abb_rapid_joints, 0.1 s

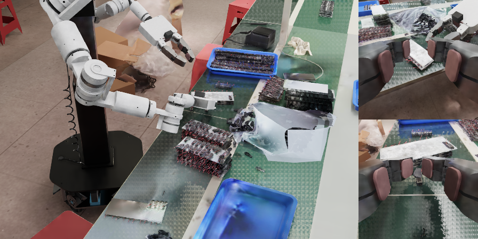R joints 128 -36 -143 -60 135 54 -95, 560 -319 40, 42 75 -51, 86 -50 -3, 20. L joints -80 -101 159 -111 28 56 -13, 491 -158 173, 58 -67 -46, -77 -64 -4, 48. Torso joints 349. Base. Camera 198 -2037 1131, 11 82 -56, 99 -13 0
T_ROB_R: MoveAbsJ [127.8,-36.2,-143.3,-60.4,135.4,54.4,-94.8], vmax, fine, tool0;
T_ROB_R: g_MoveTo 20.4;
T_ROB_L: MoveAbsJ [-80.0,-100.8,159.0,-111.4,28.3,56.0,-13.1], vmax, fine, tool0;
T_ROB_L: g_MoveTo 47.6;
Set_torso [348.9];
Set_base [0.0,0.0,0.0];

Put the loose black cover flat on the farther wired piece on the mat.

T_ROB_R: MoveAbsJ [128.8,-37.0,-143.7,-58.2,135.7,56.4,-96.7], vmax, fine, tool0;
T_ROB_R: g_MoveTo 20.1;
T_ROB_L: g_MoveTo 45.9;
